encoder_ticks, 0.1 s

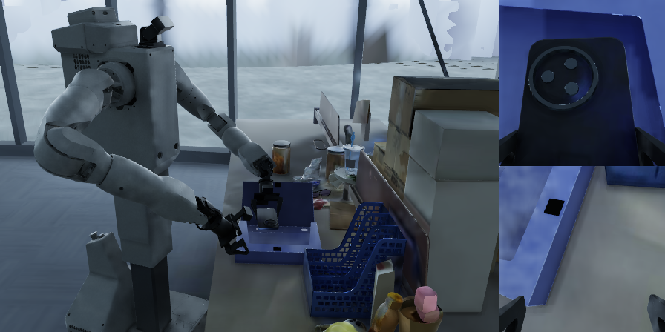R joints -72 -66 111 105 -88 -13 0, 532 -207 144, 42 56 -72, 58 -77 -26, 89. L joints 18 47 -48 -99 22 28 32, 509 106 88, 27 -65 -71, -92 -39 1, 81. Torso joints -217. Base. Head 19 55. Camera 1027 -1393 884, -35 87 -34, 93 37 0
1229,1301,3312,3241,1051,1898,2052,89,2248,2584,1507,924,2302,2368,2415,81,-217,0,0,2048,2261,2671

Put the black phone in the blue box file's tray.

1229,1301,3312,3241,1051,1898,2052,89,2277,2552,1475,967,2274,2343,2444,71,-217,0,0,2048,2261,2672
